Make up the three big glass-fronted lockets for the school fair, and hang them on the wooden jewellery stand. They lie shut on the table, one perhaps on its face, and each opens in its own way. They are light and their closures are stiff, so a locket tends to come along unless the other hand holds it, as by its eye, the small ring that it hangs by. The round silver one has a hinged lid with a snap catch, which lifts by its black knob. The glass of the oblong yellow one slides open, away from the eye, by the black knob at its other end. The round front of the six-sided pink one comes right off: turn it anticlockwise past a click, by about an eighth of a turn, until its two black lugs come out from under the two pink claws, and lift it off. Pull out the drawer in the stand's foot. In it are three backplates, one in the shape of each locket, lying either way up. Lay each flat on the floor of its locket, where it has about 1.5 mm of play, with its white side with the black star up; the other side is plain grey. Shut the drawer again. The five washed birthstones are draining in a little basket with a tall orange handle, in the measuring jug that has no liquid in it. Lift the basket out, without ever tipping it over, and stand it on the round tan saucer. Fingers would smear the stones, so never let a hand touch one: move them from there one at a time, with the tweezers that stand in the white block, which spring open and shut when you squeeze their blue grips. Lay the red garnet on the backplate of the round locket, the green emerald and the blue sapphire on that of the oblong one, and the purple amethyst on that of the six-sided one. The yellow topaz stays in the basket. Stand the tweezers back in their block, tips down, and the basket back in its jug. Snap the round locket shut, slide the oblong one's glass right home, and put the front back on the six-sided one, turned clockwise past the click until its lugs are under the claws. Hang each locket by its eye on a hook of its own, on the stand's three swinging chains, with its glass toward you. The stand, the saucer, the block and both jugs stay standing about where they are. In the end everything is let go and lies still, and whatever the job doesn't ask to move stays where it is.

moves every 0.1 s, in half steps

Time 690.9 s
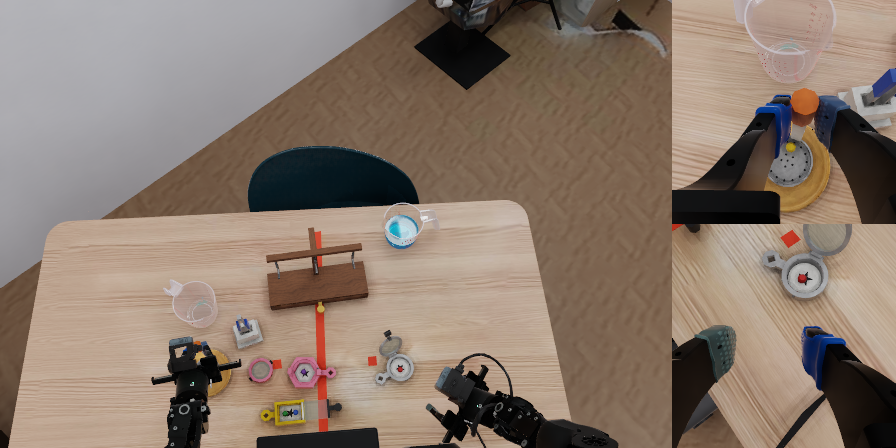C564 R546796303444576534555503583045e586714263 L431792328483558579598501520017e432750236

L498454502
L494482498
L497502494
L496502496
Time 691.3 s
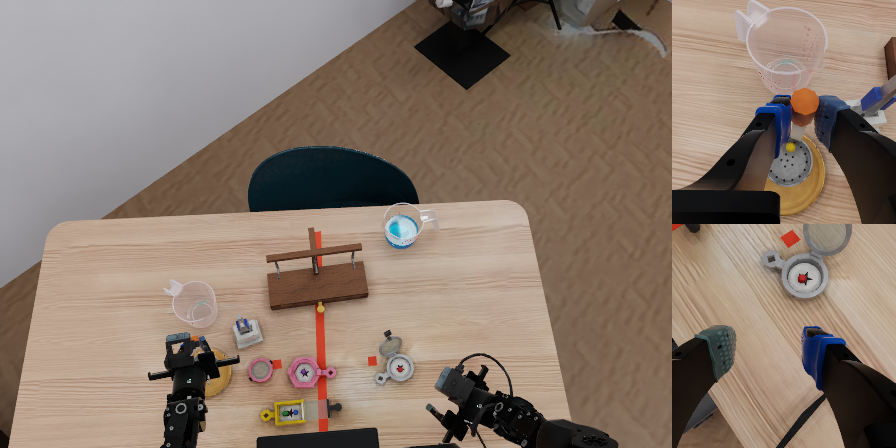C564 R546796303444576534555503583045e586714263 L431787328484557581598501519017e431749235

L496500498
L496500498
L496500498
hold
hold
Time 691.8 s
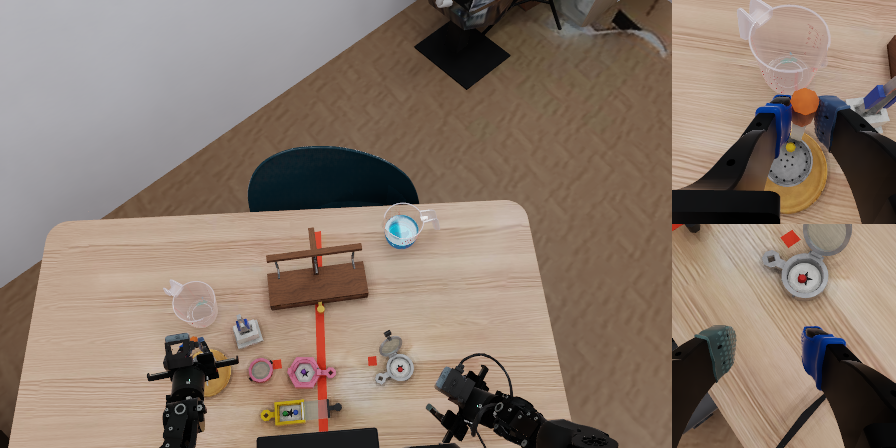C564 R546796303444576534555503583045e586714263 L431788328483557580598501519017e430749235

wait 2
L500454500
L502410500
L499400534504504502490
L495424558
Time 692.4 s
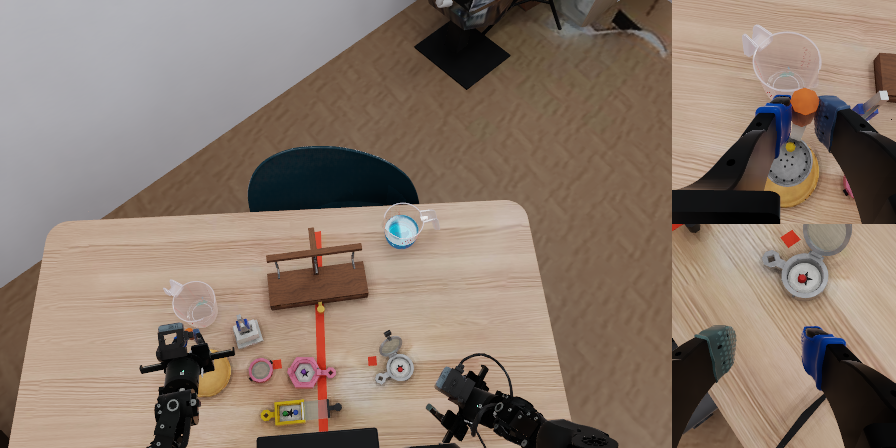C564 R546796303444576534555503583045e586714263 L431775330484560579598501519017e426746237

L488454577
L487472587506500502490
L488492571
L490488573
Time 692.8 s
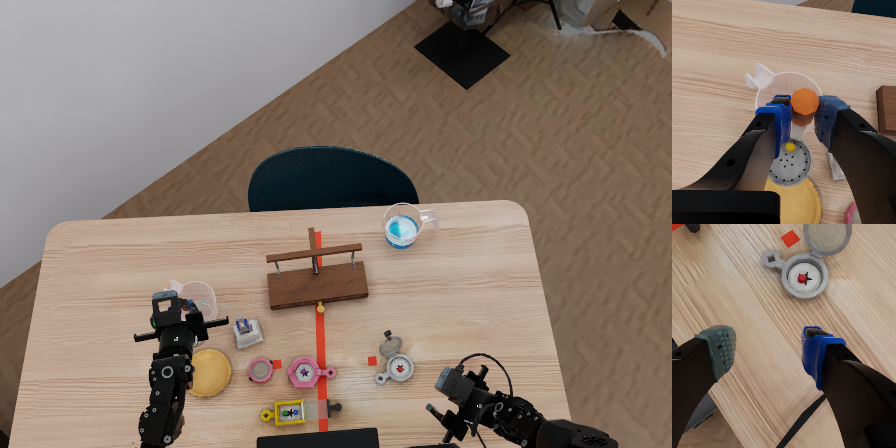C564 R546796303444576534555503583045e586714263 L428771342483559579598502520017e424748249

L492490578
L494490570
L494498570
L494510574502502500490
